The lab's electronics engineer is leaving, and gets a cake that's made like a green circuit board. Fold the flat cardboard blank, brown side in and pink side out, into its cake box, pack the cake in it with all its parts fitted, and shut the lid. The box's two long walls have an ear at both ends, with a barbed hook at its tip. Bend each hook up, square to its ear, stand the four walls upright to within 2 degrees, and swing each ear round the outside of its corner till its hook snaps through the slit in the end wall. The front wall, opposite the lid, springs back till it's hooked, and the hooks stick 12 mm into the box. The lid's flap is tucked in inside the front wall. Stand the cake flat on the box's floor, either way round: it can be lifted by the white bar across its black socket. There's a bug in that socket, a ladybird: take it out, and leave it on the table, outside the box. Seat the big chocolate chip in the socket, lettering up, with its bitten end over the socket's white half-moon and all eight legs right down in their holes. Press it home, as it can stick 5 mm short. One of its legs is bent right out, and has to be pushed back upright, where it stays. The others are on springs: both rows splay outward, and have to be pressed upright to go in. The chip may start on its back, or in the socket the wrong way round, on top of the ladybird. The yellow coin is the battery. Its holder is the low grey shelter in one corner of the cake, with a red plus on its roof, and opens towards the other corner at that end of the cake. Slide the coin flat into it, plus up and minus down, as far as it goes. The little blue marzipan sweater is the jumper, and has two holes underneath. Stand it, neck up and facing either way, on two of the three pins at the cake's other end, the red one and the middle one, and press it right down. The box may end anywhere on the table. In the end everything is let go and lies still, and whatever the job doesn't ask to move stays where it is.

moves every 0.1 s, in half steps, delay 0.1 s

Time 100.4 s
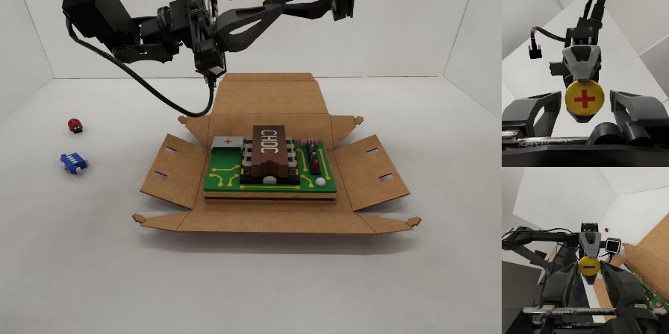C536 R505513362405530504527578556043 L508512361596472494512557418057

L496504499499498501488
L497504497499500501482
L497502500500500500488
L499502499499500501493
L497504497499500501493
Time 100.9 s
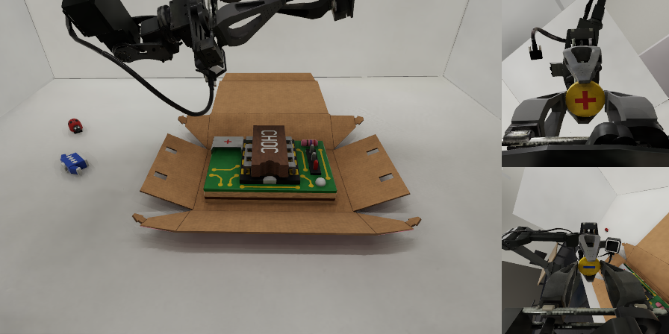C536 R505513362405530504527578556043 L508512361596472494512557418042

L499504499499500501493
L497504500499500501482
L497504497
L496504499
L497502497
hold
L496502499
L499502499
L497504497
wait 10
R501494501504502501514 L496506501499498499490
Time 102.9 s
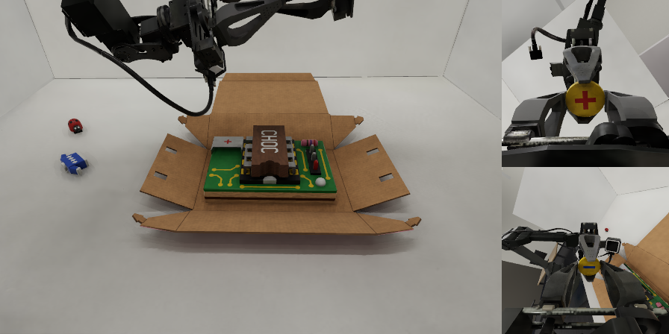C536 R505513362405530504527578556043 L508512361596472494512557418042

R501490501507502501500 L493510504497496500490
R501490501504502501522 L494508503
R501494496503500500513 L497506506
R514492492500498500507 L500502506
R531488489 L503500506
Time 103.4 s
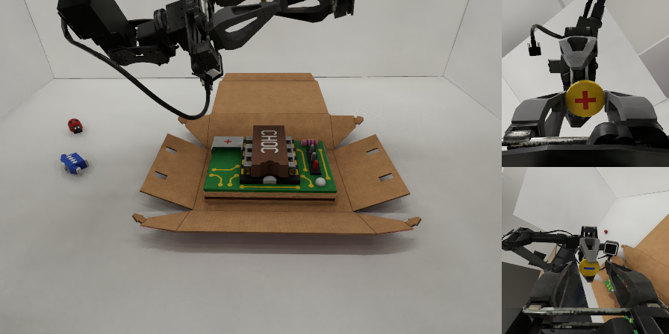C536 R505512363405530506528577557066 L507514361596472495512555417042

R558490484501496496500 L484508504501500499490
R574498477504494493500 L467512504
R559536466521484473500 L463522503486518514490
R538570456537474458500 L469530500470538530490
R518594448547464448500 L480536494462550549490
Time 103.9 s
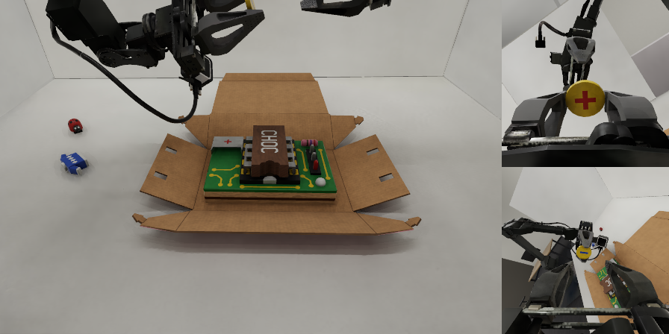C536 R518515361409541505533564569066 L501517360597480486497547412042

R514604446550460448500 L486538492460556559490
R513610445550452448500 L492542486465552569490
R514614446550448448500 L496542482469550574490
R513608448545448452500 L496538482476540578490
R514606446541448456500 L497532483484534581490
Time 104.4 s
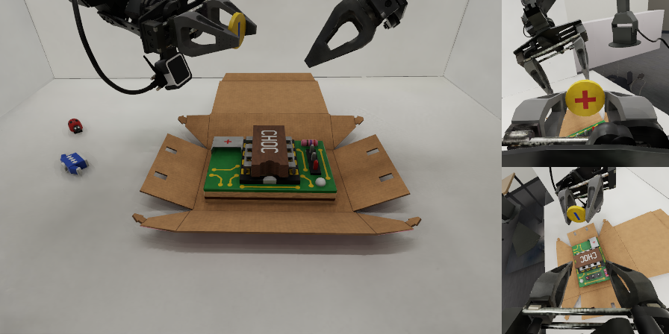C536 R522537353431572502521518596066 L497527356585520451449501414042

R511584455530458467500 L497532486494526582490
R509564463521468476500 L496530487501520581490
R504540470508482486500 L496532490508512579490
R500526475500490492500 L494534492514506579490
R501514482496496496500 L494538489523500574490
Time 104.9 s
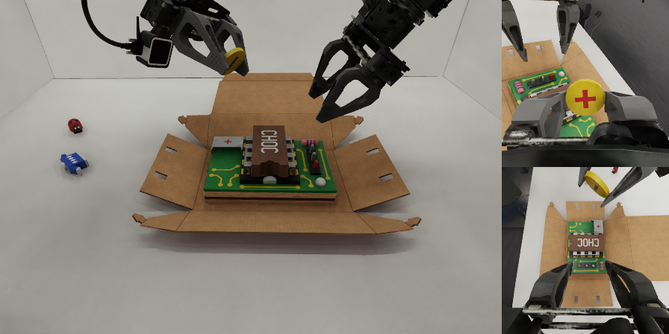C536 R524547350442582504503498600066 L494536351550562440452462421042

R500508483 L493540484528496571490
R500508483 L493540484537490565490
R500508486 L492540486541486561490
R500508486 L493540490548482551490
R500508486 L494540489552482544490
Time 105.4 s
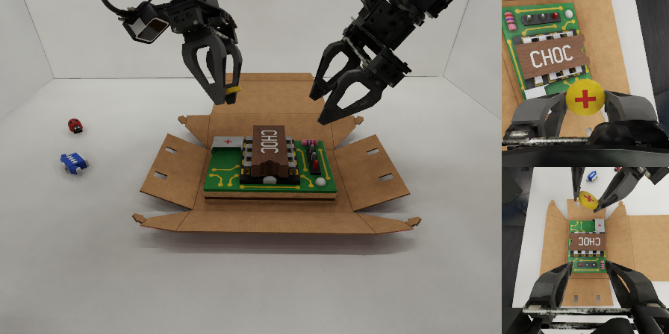C536 R525547349443582503502498600066 L491546348515592463480466408042

R499506487 L494542492558480533490
R500506489 L497540494561480524490
R499508487 L499570493544488516490
R499508487 L497598492525496508490
R499506487 L497594494510500504490
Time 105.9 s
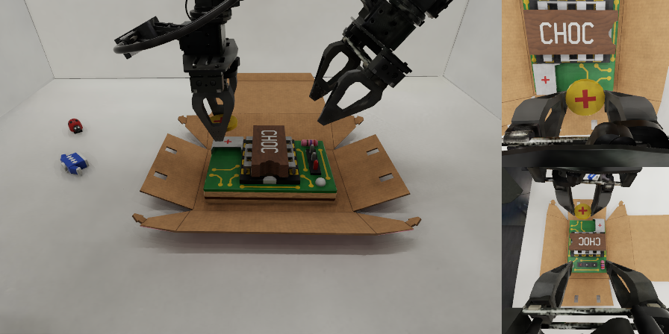C536 R525547349443582502502498600066 L489557346500600497498497400042

R499508487 L500574497
R500508489 L504542499
R500508489 L507522499
R500506489 L507506501501500499490
R499508487 L510498507
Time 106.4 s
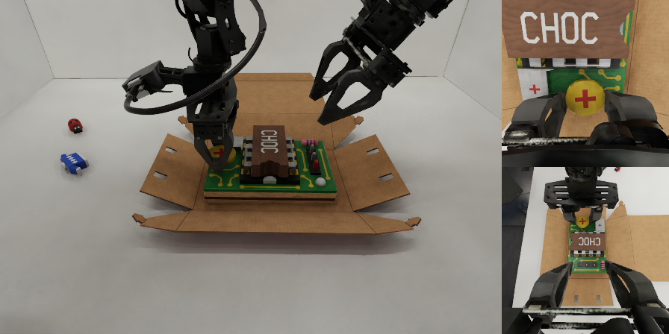C536 R525547349443582502502498600066 L488568346499600500498500400042

R499506487 L510498507
R499506487 L510498504
R500508486 L510500504
R500506489 L508500503
R499506487 L510500504
R497506489 L510500504
R499508487 L510500504
R499508487 L511498506
R500508489 L510500504
R500506489 L508500503
R500506489 L510500504
R499506487 L510500504
R499506487 L508500506
R499508487 L510498507
R499508487 L508500506
R500508489 L508500503
R500506489 L508500503
R499506487 L508500503
R499508487 L514506506503502497490
R500506489 L520512508503504494490
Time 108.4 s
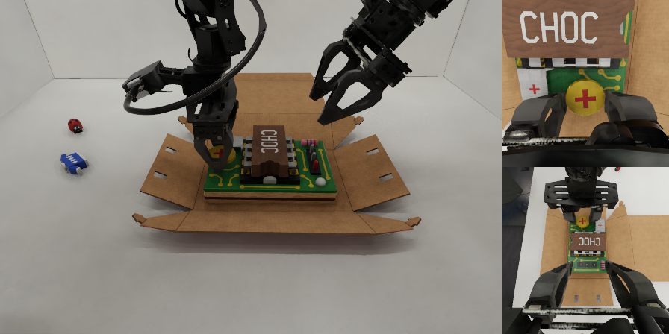C536 R525547349443582502502498600066 L488568346499600500498500400042

R500506489 L513518507
R499508487 L507516504501500499490
R500506489 L500516503
R499508487 L499514499
R499506487 L497514497
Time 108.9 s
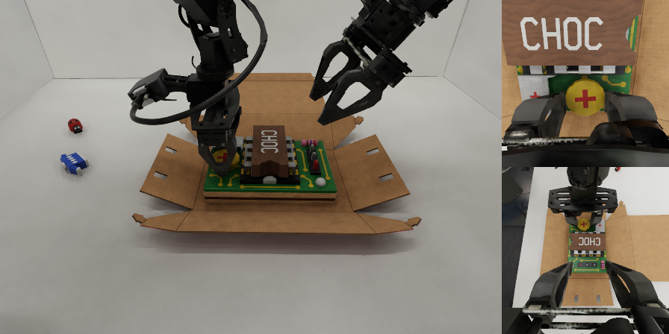C536 R525547349443582502502498600066 L490571347501600501497501400042

R499508487 L499514499
R499508487 L497510497499500501514
R499508487 L496508496
R500506489 L497502497499500501517
R499508487 L499496499499500501508
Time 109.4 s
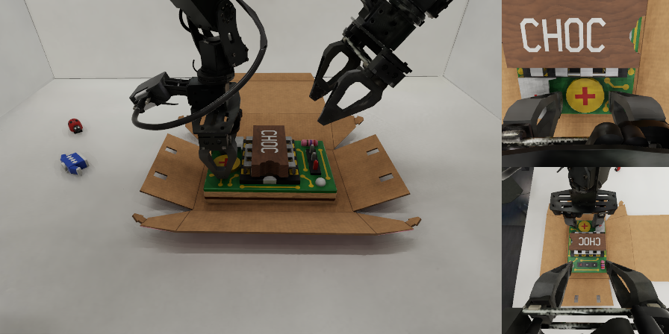C536 R525547349443582502502498600066 L490572347501600502497502400056

R499506487
R499508487
R500508489
R499506487
R499506487
R500506489
R500506489
R499508487
R499508487
R500508489
R499506490
R499508487
R499506487
R499508487
R499506487
R500506489
R500506489
R497508483 L506478506501498499500
R494510477494500500500 L508454511501496496500
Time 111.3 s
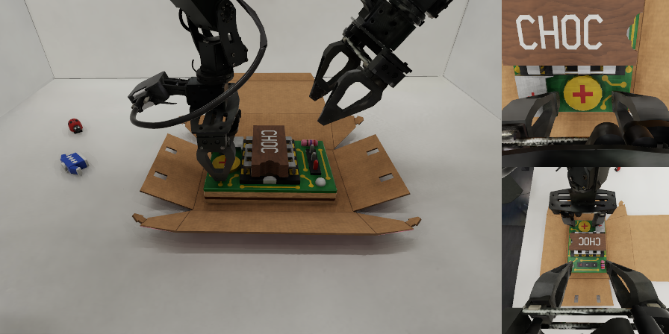C536 R525547349443582502502498600066 L489571346500600501498501400060

R494508480 L507420513
R494506483 L501398510503500497500
R494506483 L470414510501530499500
R496506484 L442442513500558500500
R497506486 L415476520500580503500
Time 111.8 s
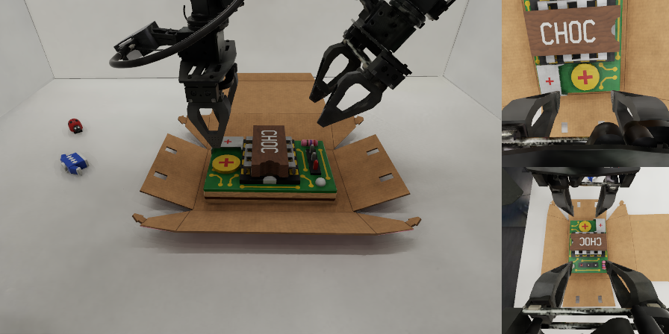C536 R524548348443582502503499600066 L488555348502600502486502401060

R497504486 L401498523500590503500
R483502492503500492500 L395508525501598501500
R467500496508500486500 L393510525501598501500
R436506493516500470500 L394512524501598501500
R415514491520500460500 L395512525500600503500
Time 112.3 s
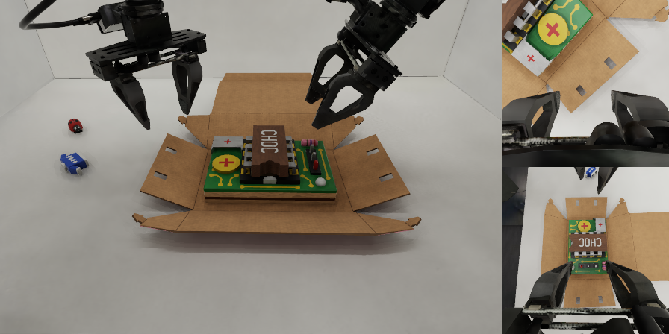C536 R521549348450587506507497600066 L464553353501600502417502445060

R395514489525500452500 L394512527501600501500
R425510490521496465500 L431508516500562500500
R421508491524494462500 L429508517501560501500
R412510500527500453500 L424510523501580501500
R388512493531498443500 L401512534501596501500
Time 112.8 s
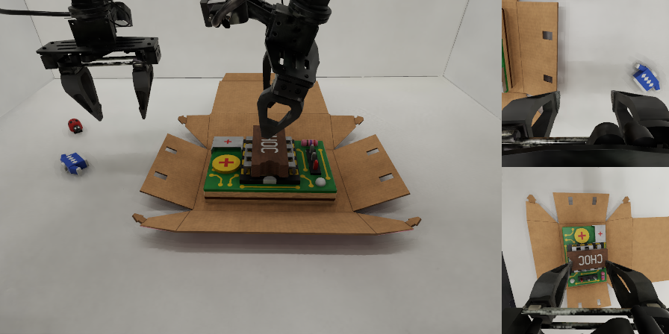C536 R502551347480596520510482598066 L446554358501600502400500509060

R407530491527494453500 L398512531500594503500
R436548496520494469500 L404510531501588501500
R476556501513496484500 L428508524500566500500
R494552500507496493500 L448506518500546500500
R496530496 L472506514500522500500
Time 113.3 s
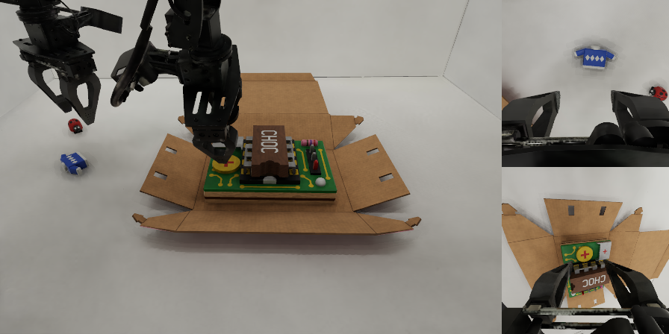C536 R490561347502595530503470595066 L428556362500600501424499565060

R499514493 L487504510500508500500
R499504493 L496502504
R500500497500498500500 L497502500500502500500
hold
hold
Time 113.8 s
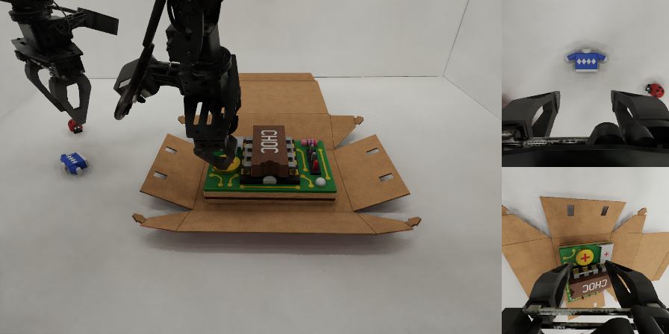C536 R490562347502595530503470595066 L426556362500600501426499568060

hold
hold
R500508500
R501516501
R501524501
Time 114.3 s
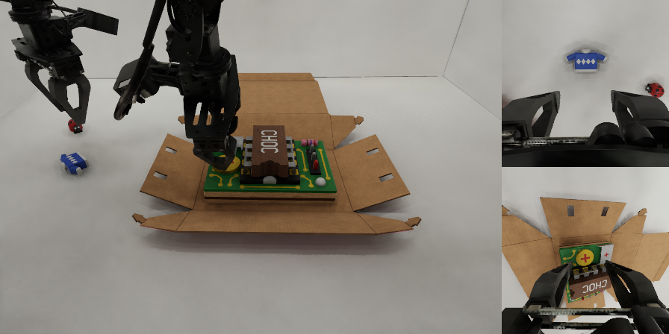C536 R490563347501595531502469595066 L426556362500600501427499568060

R506528503
R507528501
R507526504
R506518508
R507508513
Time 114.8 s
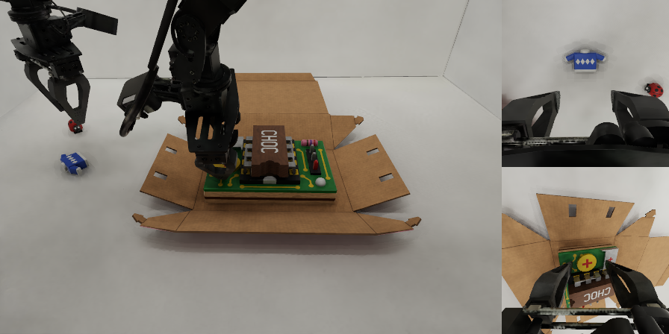C536 R490568347501595531501469595066 L426556362500600501427499568060

R507504521
R501500533
R500498542
R500498545
R499498533
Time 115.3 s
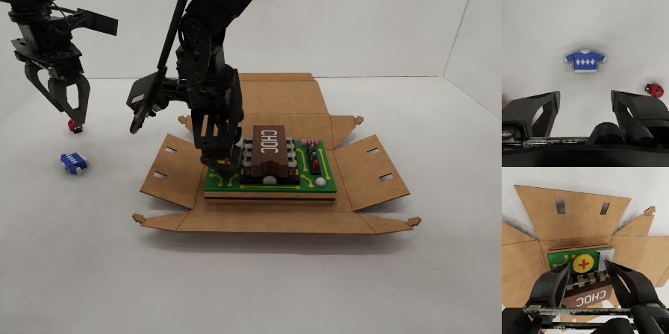C536 R491569353502595531501469595066 L426556362500600501427499568060

R501500527
R500500528
R501498527
R501498524
R500498520
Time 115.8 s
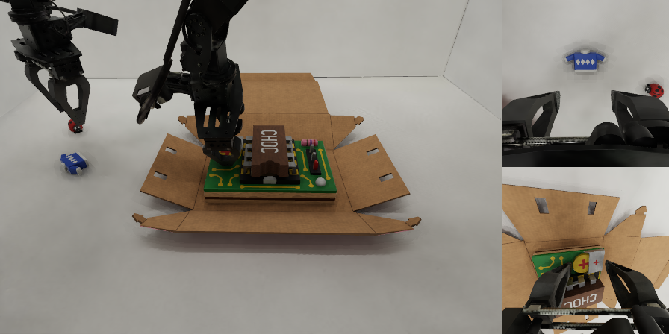C536 R491569358502595531501469595066 L426556362500600501427499568060

R501502516489502500500
R500506511476502501500
R501508510469504503500
R503508508466506503500
R501506507466506503500
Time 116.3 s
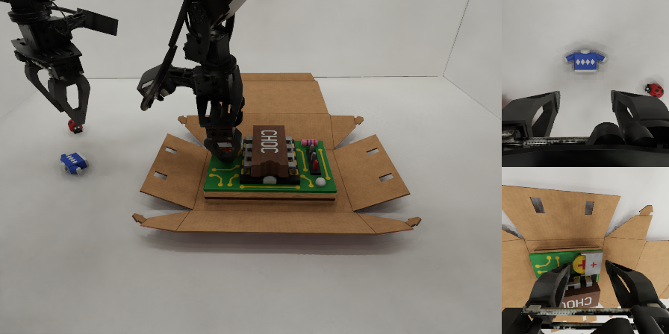C536 R491570359501598517500483598066 L426556362500600501427499568060

R501506507466504503500
R500504506479504501500
R499498504490504501500
R499498504
R497496503
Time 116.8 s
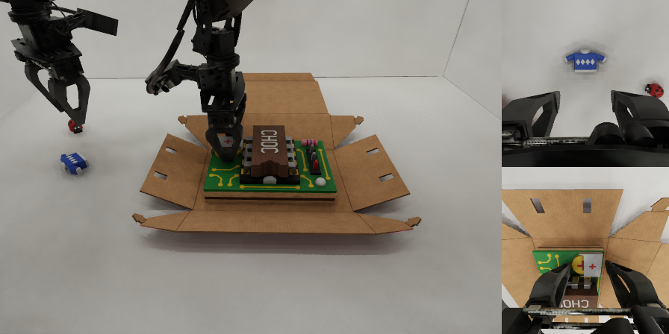C536 R491572360501600500502500600066 L426556362500600501427499568060

R497496503
R497498503
R497496503
R497496503
R497498503
R499498504
R499496504
R499496504
R499496504
R499498504
R497496503
R497496500501500501495
R497496500501500501495
R499496496500500500490
R499496493500500500490
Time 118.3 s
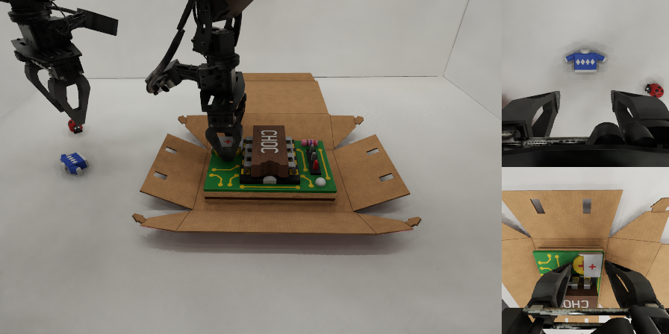C536 R491572360501600500502500600060 L426556362500600501427499568060

R499496496500500500490
R499496496500500500490
R500496494500500500490
R500496494500500500490
R499496493500500500495
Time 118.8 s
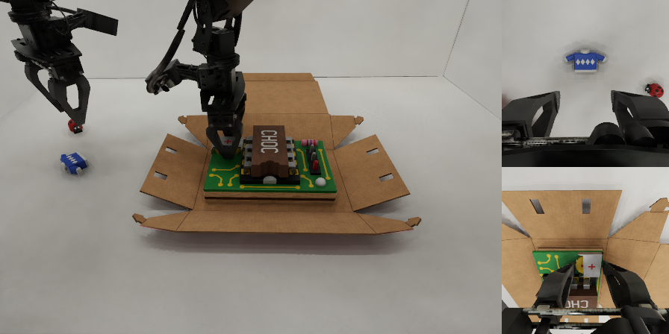C536 R491572360501600500502500600051 L426556362500600501427499568060

R500496494500500500495
R499498493500500500495
R499496493500500500505
R500498494
R501496493
R499496493
R500496494
R499498493
R500496494
R500498492
R500498494
R500498494
R499494490500500500514
R497492486
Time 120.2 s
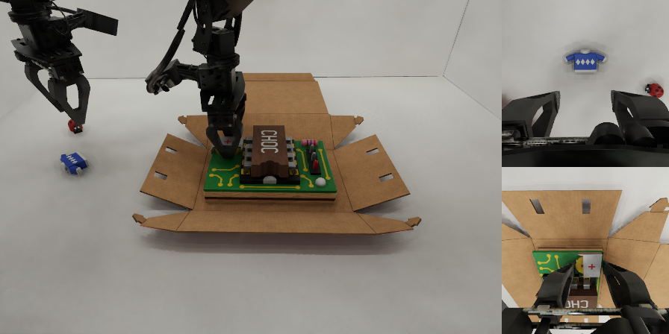C536 R491572360501600500502500600053 L426556362500600501427499568060

R497492489500500500509
R494492489
R493470493
R492448494500498503500
R492400503
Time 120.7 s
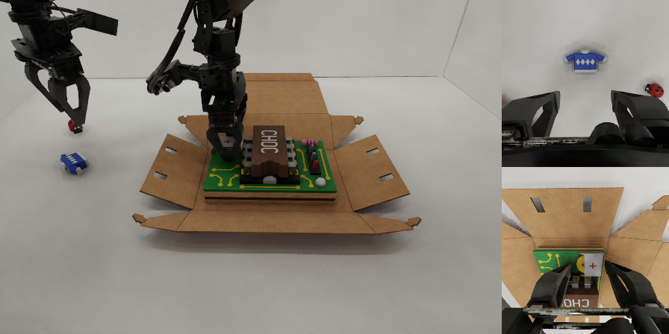C536 R492570359502600499503501600063 L426556362500600501427499568060

R490362513504500504500
R489376517503534517495
R489406514501570530495
R487428521499592538492
R490432524496596541494
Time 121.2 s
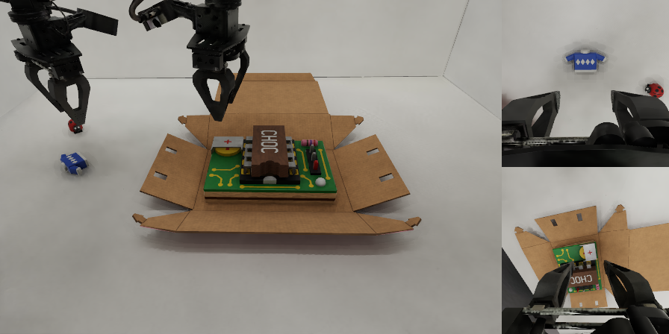C536 R489550361489599500535504594058 L426556362500600501427499568060

R487432524493596544491
R484434524490594544494
R486432525486594545491
R484432524483594545494
R487434524480592545492
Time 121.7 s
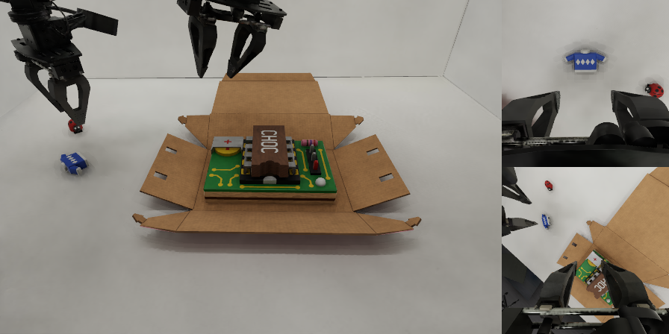C536 R486538366461592510584531544045 L426556362500600501427499568060

R487438524480586545494
R493450518484566535494
R494460514489548525500
R499474507494524514500
R500482503499510507500
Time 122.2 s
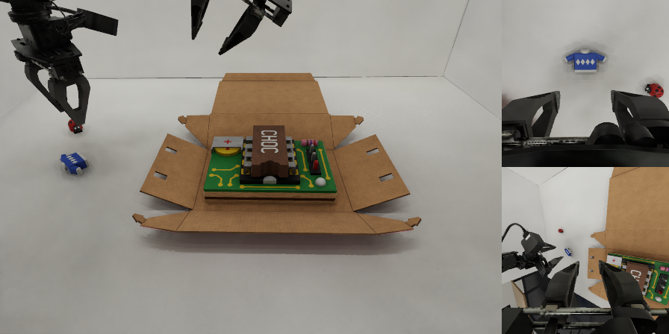C536 R484530370448583520585553500038 L426556362500600501427499568060

R500492500
R500492500503500500500
R500492497
R500494497
R499492499
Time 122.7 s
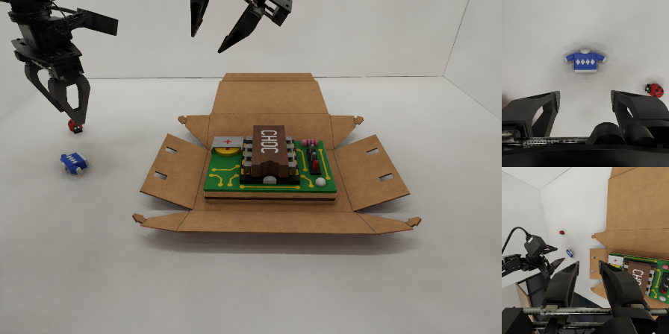C536 R484530370448583521584554498038 L426556362500600501427499568060

R499490499
R499492499
R499492499
R500492500
R500492497
R500492497
R500492500
R500494497
R500494497
R499492499
R499492499
R499492499 L499516496
R500492500 L499532493497500500500
R500492500 L497558492
R499492499 L497576492
R499492499 L497554492
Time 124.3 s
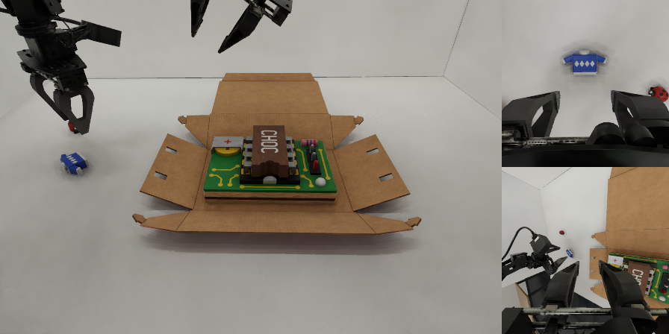C536 R484530370448583521584554498038 L426564363500600501427499568060

R500494497 L496550490
R499490499 L497550492
R499492499 L496550490
R499494496 L494544489
R499492499 L496538487
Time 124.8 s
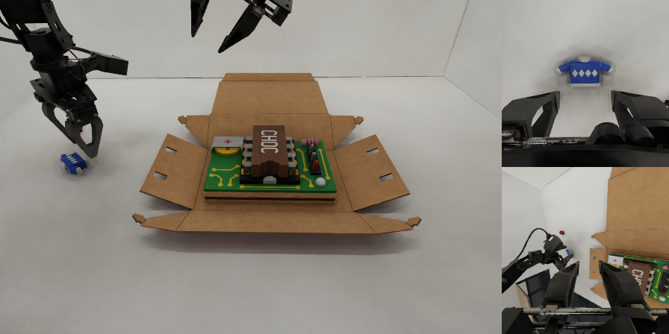C536 R484530370448583521584554498038 L426574362500600501427499568060

R500492497 L496532487
R499492499 L497522489
R497492497 L497518489
R500492497 L497518489
R499492496 L496516487
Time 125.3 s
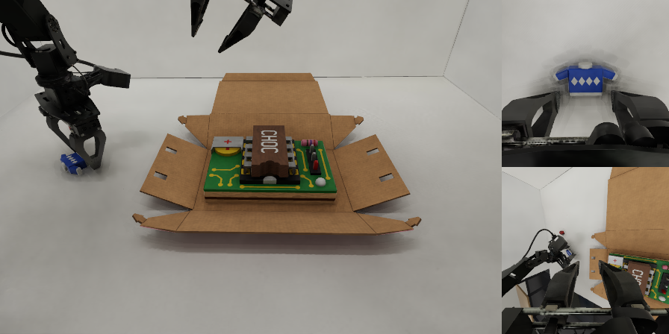C536 R484530370448583521584554498038 L426579362500600501427499568060

R497492497 L493504487
R497494497 L487496487503500500500
R500492497 L490496487500500500488
R499494499 L493494496503500500488
R499494496 L497496494500500500492
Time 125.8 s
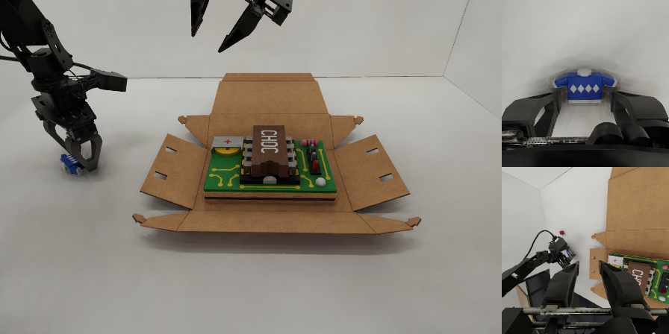C536 R484530370448583521584554498038 L424579361500600501427499568050

R499492496 L497496494
R499494499 L497496494
R499494499 L497498494
R499494496 L499498493
R500492497 L499498496500500500490
R497492497 L497500497499502501490
R499494496 L497500497499502501485
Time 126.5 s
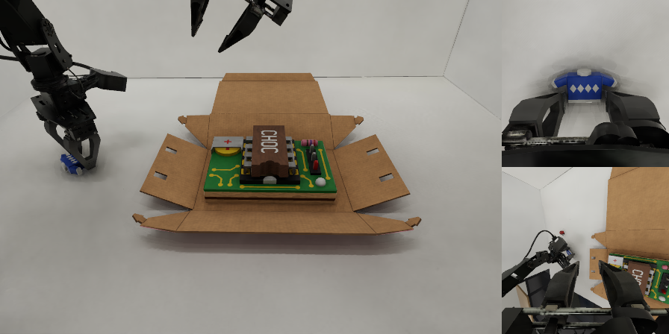C536 R484530370448583521584554498038 L424579361500600501427499568040

R499492496 L500500497500500500490
R499494496 L501500496499500499492
R499494499 L500500497500500500492
R499494499 L499500496499500501492
R499494499 L499500496499500501483
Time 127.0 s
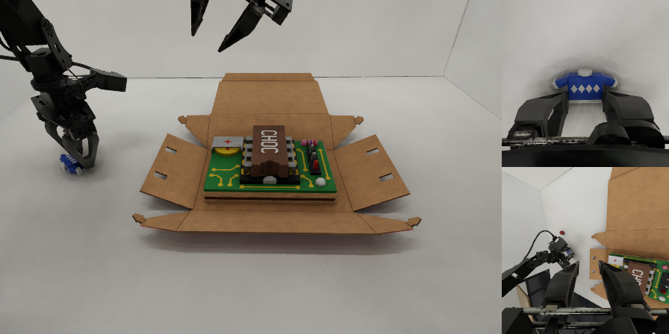C536 R484530370448582521584554498038 L424579361500600501427499569037

R499494499
R499494499
R499496496
R499494499
R499496499
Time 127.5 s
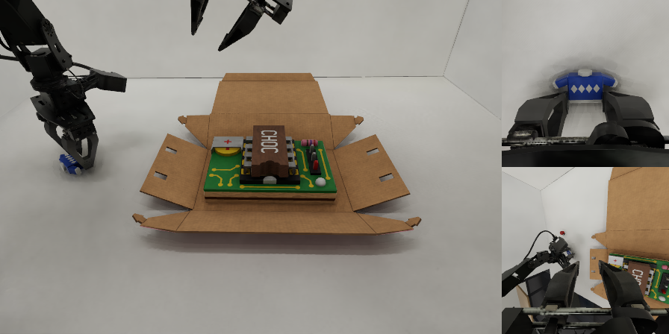C536 R484529370447582522584554498038 L424579360499600501427499569037

hold
hold
hold
R499500496
R499500496
hold
hold
R497498497
hold
hold
R497500497
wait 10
L501482496500500497490
L503464494
L506420500
L510388510501500499490
L527388516499482490490
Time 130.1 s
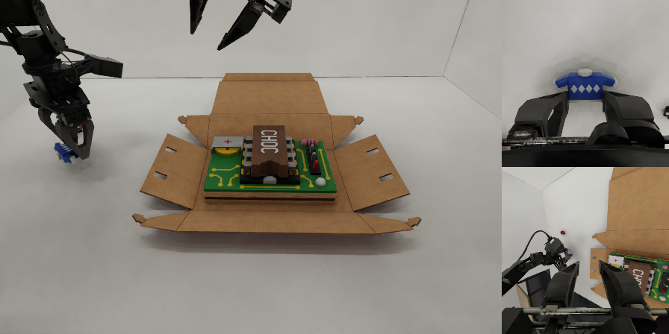C536 R484529370447582522584554498038 L425570360500600501427500569037

L544404524496462482490
L559438525486436472490
L572462530479420465490
L581472533472414460490
L586472535470414459490
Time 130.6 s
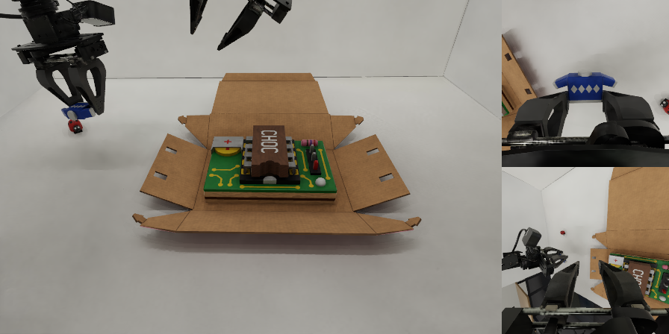C536 R484529370447582522584554498038 L436554363519598495407519532037

R497500497504504501500 L588472537466416460490
R497498497510508501500 L589472538463418460490
R497500497514510500500 L589470538460420458490
R494500497517508500500 L589470538458422458490
R497502500517508500500 L588470540453428456490
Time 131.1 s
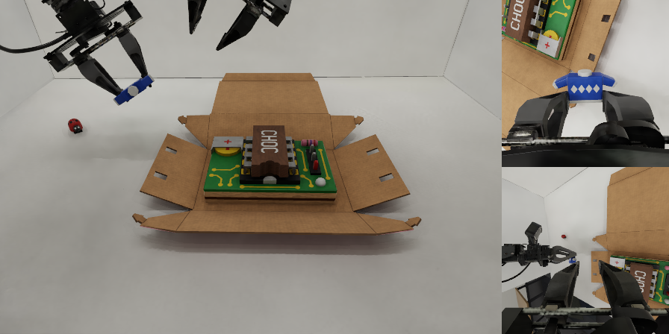C536 R483529370448580530583555497038 L457548370555583493424546455037

R499502501517510500500 L588472537451430456490
R500500500511506500500 L585472537451436456490
R501500499507500499500 L581470535452442458490
R501502499 L564476530462458465490
R503502503 L545482523473470473490
